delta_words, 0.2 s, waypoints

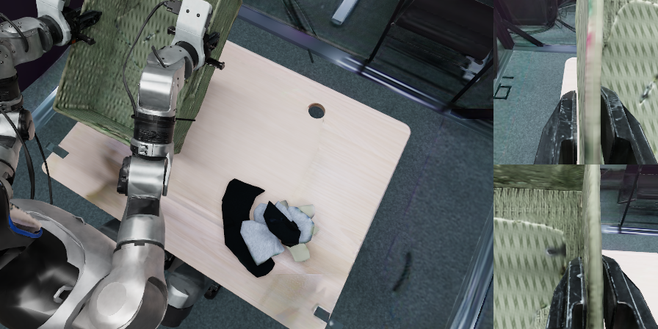R -68 501 449, 37 44 82, 91 3 -42, 9. L -321 510 512, 38 46 80, 90 3 -44, 11. Camera 762, 0 94 33, 100 0 0

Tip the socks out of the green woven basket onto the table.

R left 17 down 4 near 2 tipnear 2 ccw 1 tipleft 1 close 9 L left 14 down 6 near 2 tipnear 2 ccw 1 tipleft 2 close 11
